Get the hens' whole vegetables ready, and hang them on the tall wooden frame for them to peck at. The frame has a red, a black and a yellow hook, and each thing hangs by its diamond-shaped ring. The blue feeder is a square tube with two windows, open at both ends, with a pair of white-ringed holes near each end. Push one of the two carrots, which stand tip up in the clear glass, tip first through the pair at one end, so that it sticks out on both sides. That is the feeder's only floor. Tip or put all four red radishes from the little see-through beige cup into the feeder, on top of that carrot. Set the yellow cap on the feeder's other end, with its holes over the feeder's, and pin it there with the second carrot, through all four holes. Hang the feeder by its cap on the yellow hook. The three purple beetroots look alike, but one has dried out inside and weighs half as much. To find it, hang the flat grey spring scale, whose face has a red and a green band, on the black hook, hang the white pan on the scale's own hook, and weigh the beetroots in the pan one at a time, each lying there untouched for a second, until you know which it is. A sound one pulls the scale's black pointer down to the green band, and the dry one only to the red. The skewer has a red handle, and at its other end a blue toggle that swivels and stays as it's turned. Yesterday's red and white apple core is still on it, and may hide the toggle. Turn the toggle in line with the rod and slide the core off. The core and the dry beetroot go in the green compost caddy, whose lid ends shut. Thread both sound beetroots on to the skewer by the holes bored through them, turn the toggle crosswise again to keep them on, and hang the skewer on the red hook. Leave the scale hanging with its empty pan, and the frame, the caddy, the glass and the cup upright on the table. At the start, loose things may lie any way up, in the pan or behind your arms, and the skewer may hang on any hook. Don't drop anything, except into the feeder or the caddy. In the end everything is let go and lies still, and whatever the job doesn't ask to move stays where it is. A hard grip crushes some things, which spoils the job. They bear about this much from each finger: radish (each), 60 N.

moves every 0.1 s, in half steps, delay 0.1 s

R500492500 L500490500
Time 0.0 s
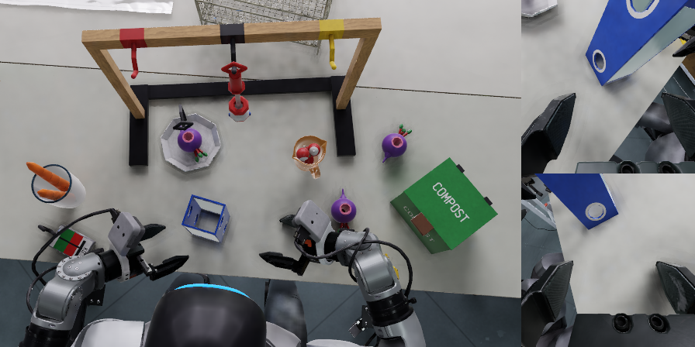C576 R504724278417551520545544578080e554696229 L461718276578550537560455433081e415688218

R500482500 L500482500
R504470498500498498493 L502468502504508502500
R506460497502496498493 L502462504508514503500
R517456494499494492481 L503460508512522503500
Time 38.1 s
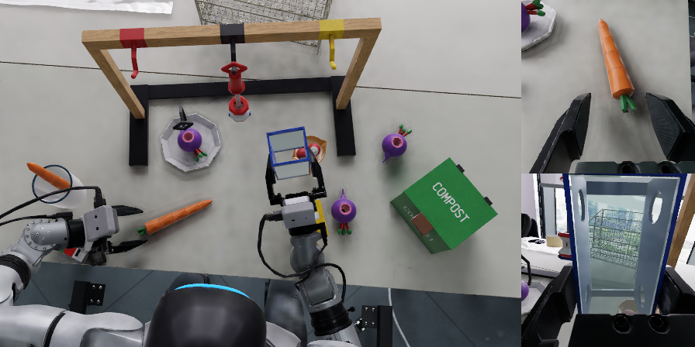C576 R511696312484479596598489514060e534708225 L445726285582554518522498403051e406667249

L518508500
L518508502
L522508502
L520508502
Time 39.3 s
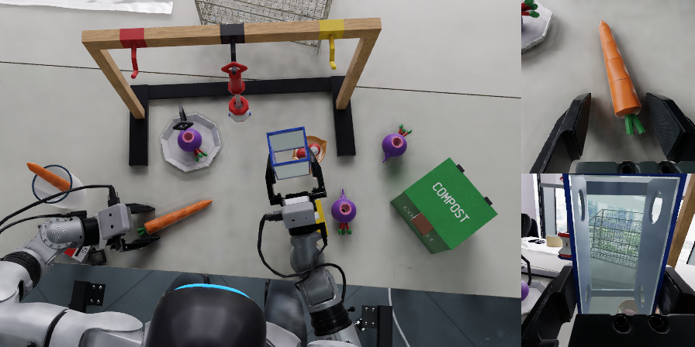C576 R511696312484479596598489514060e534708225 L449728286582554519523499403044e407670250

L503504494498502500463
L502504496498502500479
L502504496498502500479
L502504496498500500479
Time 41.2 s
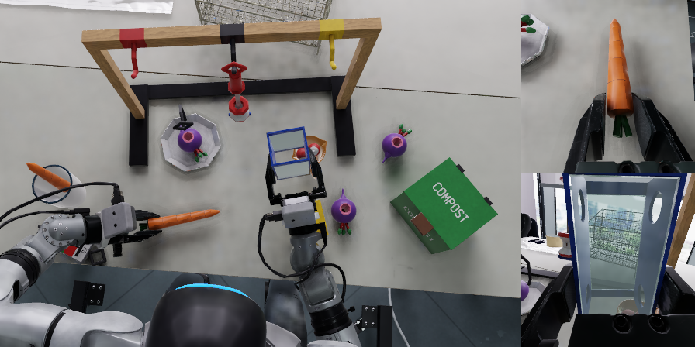C576 R511696312484479596598489514060e534708225 L453724286583554515519499402022e407667250

L559438544529504487490
L546452535525504489490
R498492496500498500490 L543448530527502491490
R497486494 L539444528527498493490
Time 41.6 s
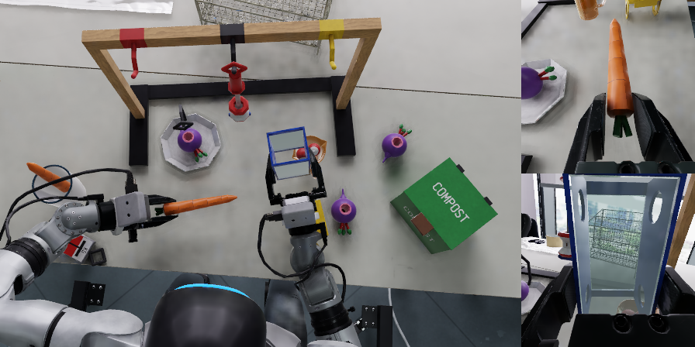C576 R511696312484479596598489514060e534708225 L460717291586548519516509402022e407666252

R497484492498496500490 L541440526529498493490
R497490494 L526456521522500496490
R497482490498496500490 L524448520524498496490
R495472486498494500490 L524436522528492497490
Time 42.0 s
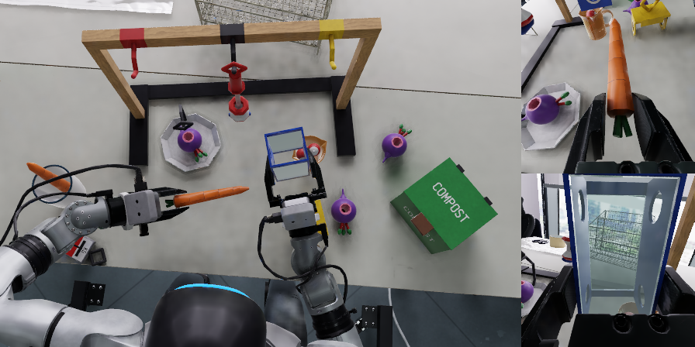C576 R510694311482479596598488516060e535707224 L466710295586544525517521404022e407664252

R494468483498492500490 L524436518528492497490
R494472484498494502490 L520446514522494498490
R499484490 L511462511514498497490
R500492496 L509472509510500495490
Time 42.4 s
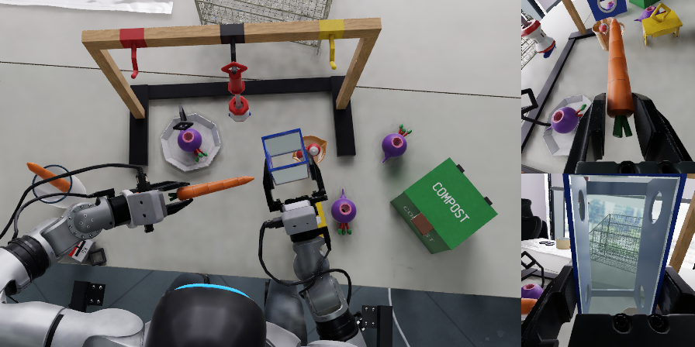C576 R509689309478480596597488520060e536707223 L469704296585542533521532407022e407660251

L507478507508500495490
L505480508508500495490
L505480508508500495490
L505480508508500495490
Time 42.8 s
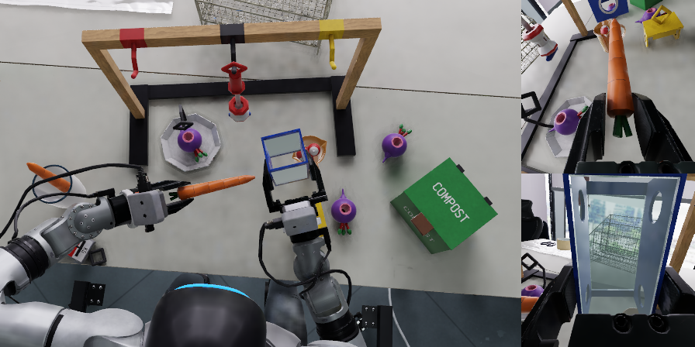C576 R509688308478480596597489520060e536707223 L469703297585541534521533408022e407660251

L505484508506500497490
L502490504
L502494502
hold
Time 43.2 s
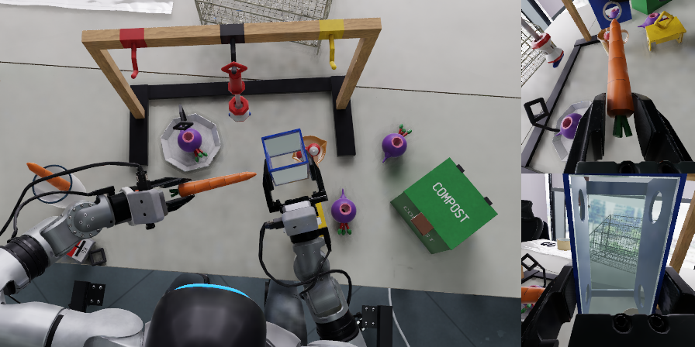C576 R509688308478480596597489520060e536707223 L470701298585539535521535409022e407659251

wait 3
L502502504
L507502505
L513502505
L515504505500500498490
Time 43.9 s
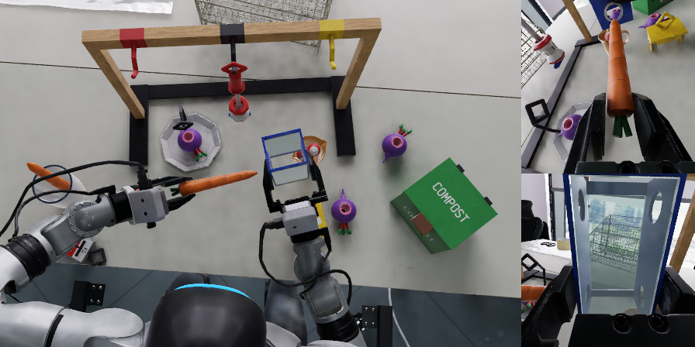C576 R509688308478480596597489520060e536707223 L470701298585539535521535409022e407660252

L517504504
L515502505
L515502505
L516502502
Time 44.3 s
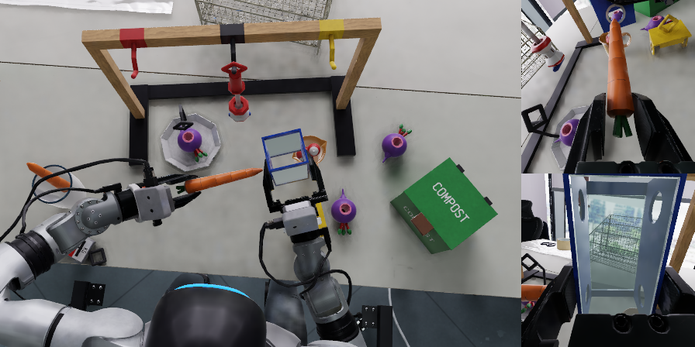C576 R509688308478480596597489520060e536707223 L472701299585538535522535409022e408662253

L518502502
L518502502
L516500502500502500490
L518500502
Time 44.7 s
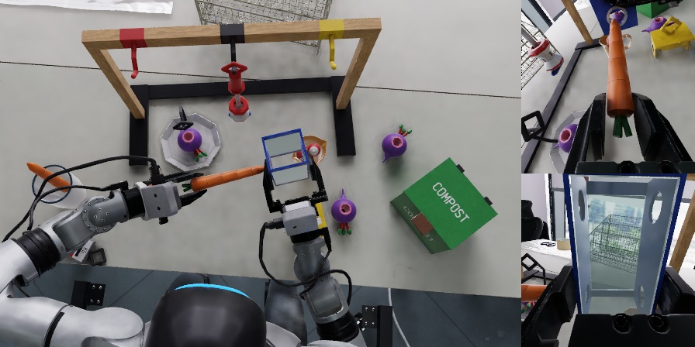C576 R509688308478480596597489520060e536707223 L475701300585538535522534409022e408663254

L518500502
L520498502
L518498500
L518498500
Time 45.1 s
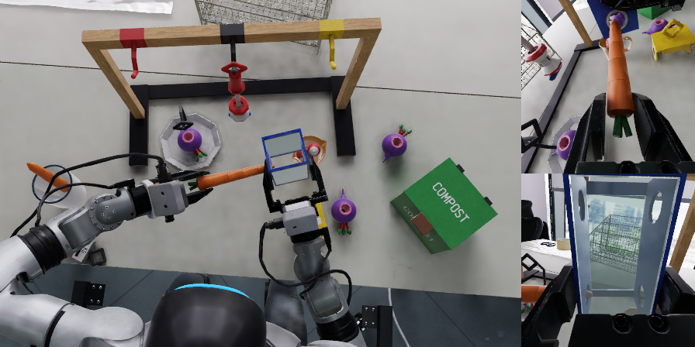C576 R509688308478480596597489520060e536707223 L478701301585538535522534409022e409664256

L518498502
L518498502
L520498502
L520498502
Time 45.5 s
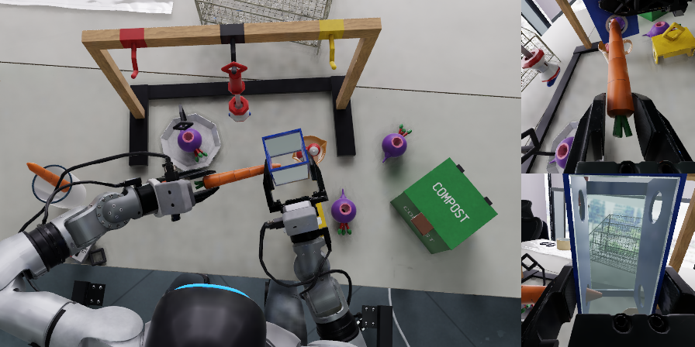C576 R509688308478480596597489520060e536707223 L480701301585539535522535409022e409666257

L518498502
L516498502
L518498502
L518498502
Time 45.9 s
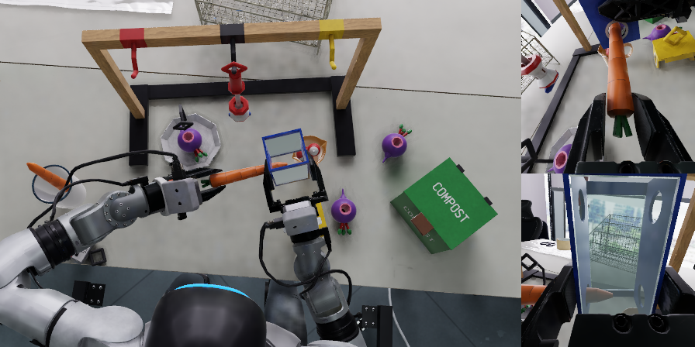C576 R509688308478480596597489520060e536707223 L483700301586538535522535409022e410667259

L518498502
L516498502
L518498502
L518498502
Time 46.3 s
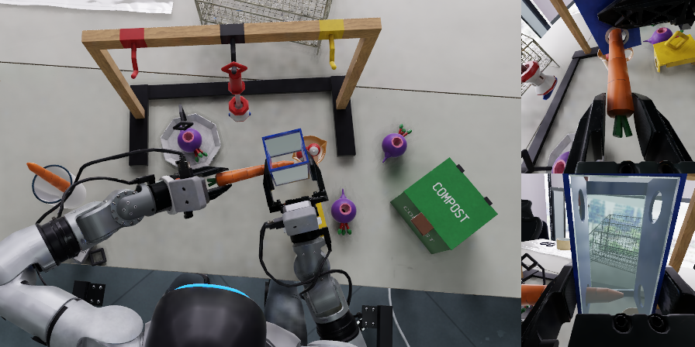C576 R509688308478480596597489520060e536707223 L486700302586538535522534409022e411668261

L519498504
L519498504
L518498502
L516500502
